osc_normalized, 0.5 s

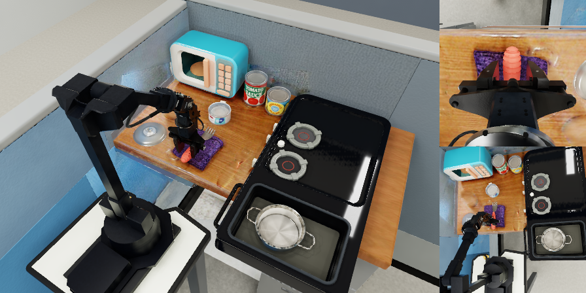R 238 33 35, -1 -1 -100, -7 100 0, 36. Camera -173 -325 656, 56 36 -75, 54 -84 0

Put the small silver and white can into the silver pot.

[0.548, 0.146, 0.264, -0.005, 0.017, -0.012, -0.01]
